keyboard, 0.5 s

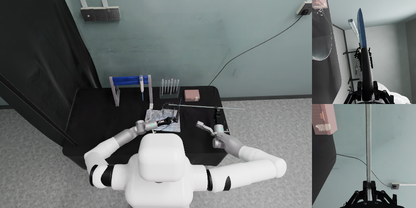R 415 1050 633, 7 0 100, 1 -100 0, 8. L 129 1041 546, 97 -2 24, 1 -99 -11, 23. Camera 1222, 0 84 54, 100 0 0

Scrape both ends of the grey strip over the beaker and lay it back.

R> x8 L> a27 f1 w2 x11
